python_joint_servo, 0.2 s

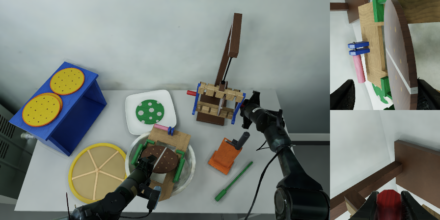R joints -5 96 -68 16 19 84, 470 -311 189, 74 3 -68, -67 22 -71, 17. L joints -62 70 -33 79 26 -8, 234 54 175, 72 -42 -56, -48 29 -83, 50. Camera -2 -11 944, 51 2 -86, 0 -100 -2
right.servo_j([-0.092, 1.674, -1.178, 0.286, 0.339, 1.465])
right.gripper.move(0.017)
left.servo_j([-1.085, 1.228, -0.573, 1.376, 0.458, -0.140])
left.gripper.move(0.050)

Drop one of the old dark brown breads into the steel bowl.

right.gripper.move(0.000)
left.gripper.move(0.091)
